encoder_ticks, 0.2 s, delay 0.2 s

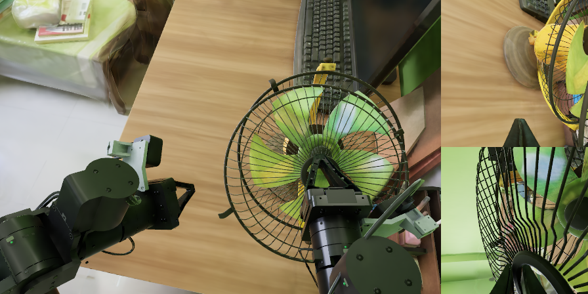R joints 25 35 33 -8 15 88, 276 -152 285, 97 15 -18, -16 -11 -98, 9. L joints -39 52 39 -23 -1 -53, 237 38 193, 63 -50 -59, -1 -77 64, 0. Camera 77 -49 674, 46 9 -88, 19 -98 0
2331,2443,2420,1954,2224,3048,9,1604,2639,2487,1787,2040,1449,0

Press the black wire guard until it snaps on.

2321,2458,2374,2084,2282,3062,0,1531,2663,2420,1931,1985,1370,0
